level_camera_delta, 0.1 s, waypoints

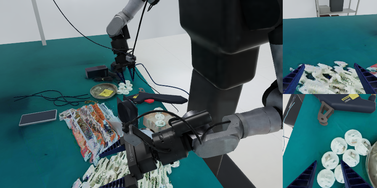R -70 583 1062, 29 87 -41, -81 0 -58, 51. L -106 486 385, -95 28 -15, -16 -1 99, 103. Camera 611, 0 53 85, 100 0 0

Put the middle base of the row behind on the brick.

R500503499500500500500
